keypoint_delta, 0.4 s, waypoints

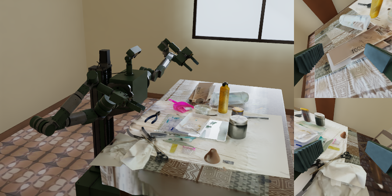R -33 578 1426, 88 38 -30, -20 -28 -94, 86. L 361 571 2279, 72 63 -28, -60 38 -70, 86. Base. Head 0 40. Camera 799, 0 34 94, 100 0 0

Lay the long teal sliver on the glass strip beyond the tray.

R500500500 L500500500 B519507500
